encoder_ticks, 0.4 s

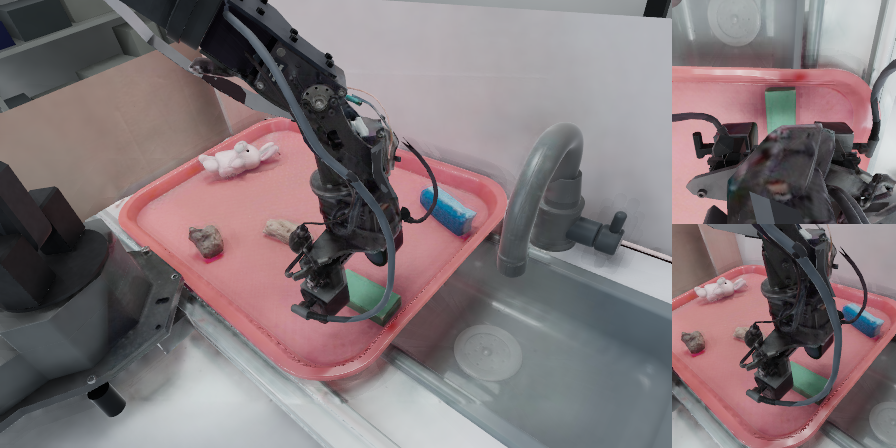R joints -44 2 42 -1 44 46, 173 -166 46, 1 0 -100, -100 -2 -1, 45. Camera 4 -359 316, 49 60 -64, 68 -72 -16
1545,2071,2531,2031,2549,2568,45

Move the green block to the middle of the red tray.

1550,2081,2536,2026,2535,2567,45
